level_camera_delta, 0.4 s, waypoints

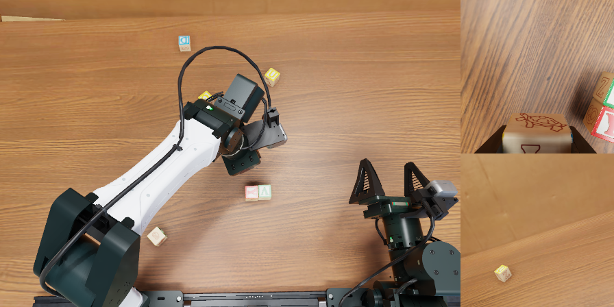R 278 592 180, -5 1 100, 94 33 4, 97. L 24 691 241, 29 95 13, 36 1 -93, 29. Camera 788, -2 94 33, 100 2 0

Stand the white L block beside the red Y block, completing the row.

R500500500500500500500 L460501449502528496484
